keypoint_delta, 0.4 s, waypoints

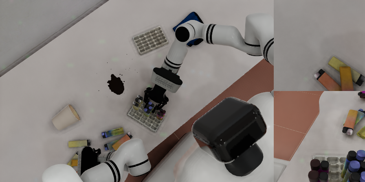R 51 1182 252, -33 76 -55, -86 0 51, 26. L -160 1143 50, -50 87 0, 0 0 100, 36. Camera 1203, 0 97 26, 100 0 0

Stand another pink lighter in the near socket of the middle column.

R500500500504500498496500503 L500539502478486505477486496
